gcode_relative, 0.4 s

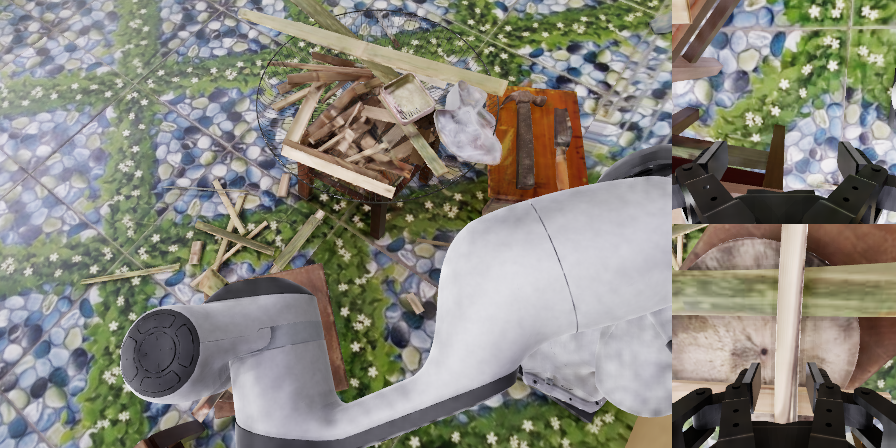R 486 127 323, 8 -1 -100, -100 -1 -8, 36. L 322 274 317, -2 2 -100, -100 2 2, 85. Camera 321 63 987, 24 -30 -92, -80 -60 -2

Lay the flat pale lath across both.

T1 G91 G1 X9.9 Y-50.0 Z33.5 A-1.3 B2.2 C14.8 S35.6
